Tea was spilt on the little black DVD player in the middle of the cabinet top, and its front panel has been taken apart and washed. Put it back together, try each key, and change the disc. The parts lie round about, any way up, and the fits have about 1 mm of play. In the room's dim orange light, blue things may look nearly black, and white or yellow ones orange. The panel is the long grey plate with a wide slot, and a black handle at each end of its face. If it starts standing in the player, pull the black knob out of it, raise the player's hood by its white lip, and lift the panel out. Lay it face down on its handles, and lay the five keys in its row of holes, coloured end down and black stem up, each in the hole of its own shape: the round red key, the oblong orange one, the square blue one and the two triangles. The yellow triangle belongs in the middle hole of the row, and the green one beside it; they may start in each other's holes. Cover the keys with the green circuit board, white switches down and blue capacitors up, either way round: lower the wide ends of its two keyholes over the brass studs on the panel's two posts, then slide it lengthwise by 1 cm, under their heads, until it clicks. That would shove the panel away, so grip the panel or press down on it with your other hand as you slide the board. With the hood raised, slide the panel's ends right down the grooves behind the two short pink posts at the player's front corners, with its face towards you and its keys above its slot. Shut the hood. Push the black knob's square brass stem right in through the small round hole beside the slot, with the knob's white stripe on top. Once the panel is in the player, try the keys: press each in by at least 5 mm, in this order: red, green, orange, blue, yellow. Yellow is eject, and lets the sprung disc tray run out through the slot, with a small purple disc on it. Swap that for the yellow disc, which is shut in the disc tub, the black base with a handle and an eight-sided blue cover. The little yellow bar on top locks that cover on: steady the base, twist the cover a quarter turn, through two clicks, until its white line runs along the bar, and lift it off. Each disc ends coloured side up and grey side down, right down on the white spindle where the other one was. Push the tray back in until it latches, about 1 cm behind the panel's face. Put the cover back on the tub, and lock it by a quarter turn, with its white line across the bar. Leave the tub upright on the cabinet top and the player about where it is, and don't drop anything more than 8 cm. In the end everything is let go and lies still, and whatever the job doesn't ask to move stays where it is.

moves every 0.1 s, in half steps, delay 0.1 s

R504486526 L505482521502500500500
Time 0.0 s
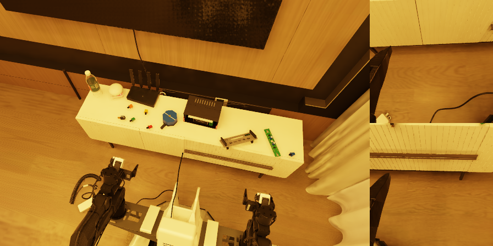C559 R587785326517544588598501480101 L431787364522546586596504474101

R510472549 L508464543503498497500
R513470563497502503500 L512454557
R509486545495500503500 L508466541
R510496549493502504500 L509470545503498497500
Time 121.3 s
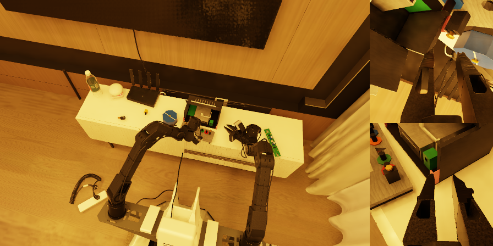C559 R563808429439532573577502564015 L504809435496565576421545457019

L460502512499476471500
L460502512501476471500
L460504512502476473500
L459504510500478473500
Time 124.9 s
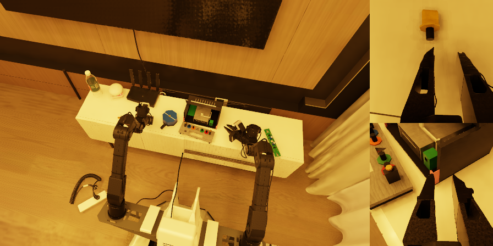C559 R563808429439532573577502564015 L442821455503568573599508488019

L484510504500492490500
L484510504500492490500
L484510504498492490500
L486510503498492492500
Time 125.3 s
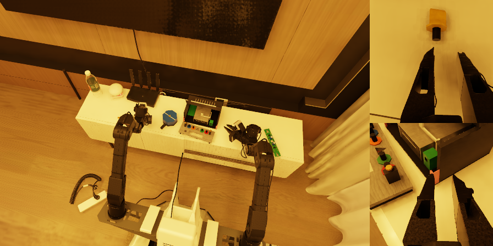C559 R563808429439532573577502564015 L440822456504568574600501494019

L492506502
L499504502
hold
hold
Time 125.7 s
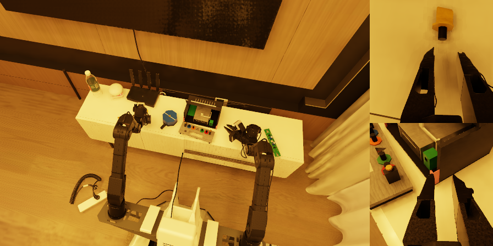C559 R563808429439532573577502564015 L439823456504568573600499496019

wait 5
L498510511498502499500
L497516521497504497500
L495520522495504497500
L496518517
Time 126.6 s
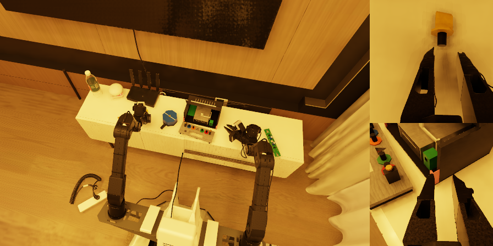C559 R563808429439532573577502564015 L439825459506569572600496495019

L499512515
L501512512
L502512510
L502512510
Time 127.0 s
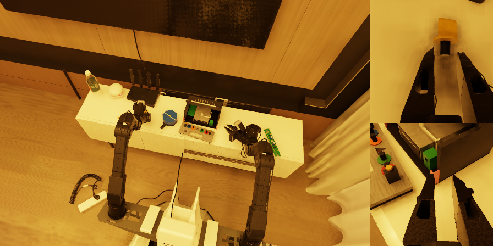C559 R563808429439532573577502564015 L439827462507569572600496494019

L500510510
L502508508
L501506504
L500504502500500502481
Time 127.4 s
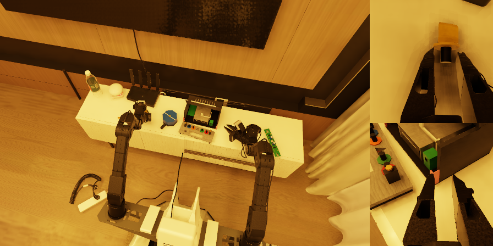C559 R563808429439532573577502564015 L439829464507569572600496494019

L500502500500500502481
L500500500500500502491
L500502498500500500491
L501502498500502500491
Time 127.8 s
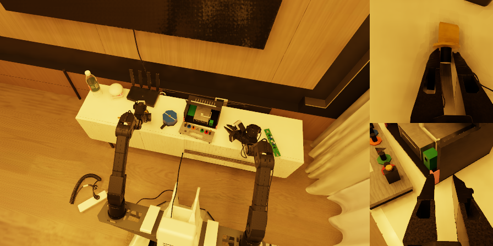C559 R563808429439532573577502564015 L439829464507569572600496495009

hold
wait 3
L502474489500510510491
L506446480501520522491
L514440474502524526491
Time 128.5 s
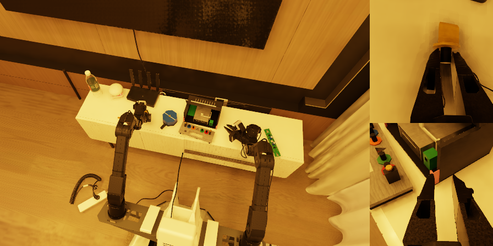C559 R563808429439532573577502564015 L439827462507570571599502489009

L522452470504526526491
L530474464500528525491
L528484462500526527491
L528484464500526527491
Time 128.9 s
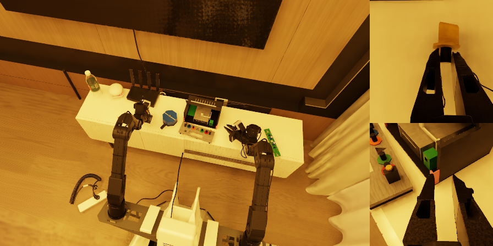C559 R563808429439532573577502564015 L442819457506569572593521471009

L530484464502526526491
L531484466502526526491
L533486465500526525491
L535486467502526524491
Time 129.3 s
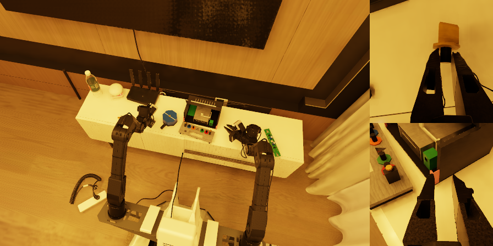C559 R563808429439532573577502564015 L447816451506570571580539455009

L536488469502526526491
L536492469500526527491
L537490473500526525491
L537490475502526524491
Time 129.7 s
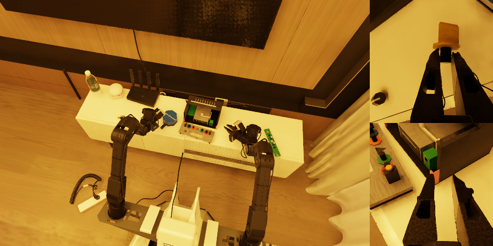C559 R563808429439532573577502564015 L454814445505570571561554442009

L537492475500528527491
L539492474500528527491
L540490478502526524491
L540494480502526524491
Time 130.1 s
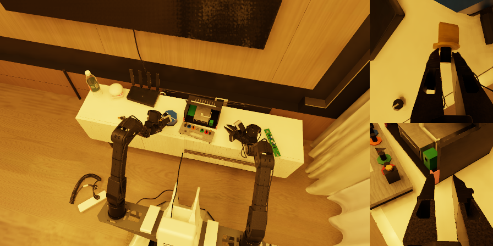C559 R563808429439532573577502564015 L461813441505571571537564433009

L540498478500528527491
L540498480498528527491
L543498481500528527491
L544494485502526524491
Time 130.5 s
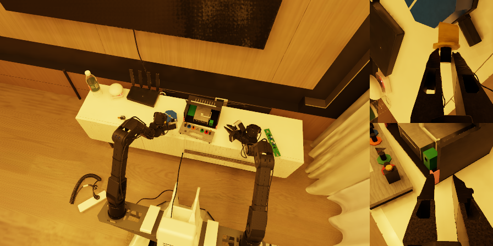C559 R563808429439532573577502564015 L468812437505572570510569428009

L544494485500526525491
L544494487500528527491
L545496489502528524491
L547496489502528524491
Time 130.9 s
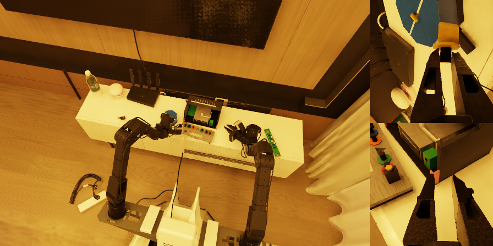C559 R563808429439532573577502564015 L476812434505572569483569430009

L545496489500526527491
L547496491500526525491
L547496491502528524491
L547496491502528524491
